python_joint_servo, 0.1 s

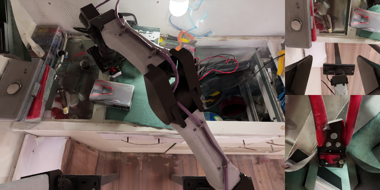R joints 40 149 139 -60 1 5, 421 118 42, 27 20 -94, 56 -83 -1, 51. L joints 12 84 109 -88 5 9, 265 276 318, 46 0 -89, 3 -100 1, 87. Camera 59 -13 567, 43 2 -90, 1 -100 -2
right.servo_j([0.691, 2.601, 2.430, -1.055, 0.017, 0.094])
right.gripper.move(0.051)
left.servo_j([0.210, 1.473, 1.906, -1.540, 0.093, 0.153])
left.gripper.move(0.087)

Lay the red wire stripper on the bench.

right.servo_j([0.695, 2.616, 2.489, -1.033, 0.070, 0.161])
right.gripper.move(0.038)
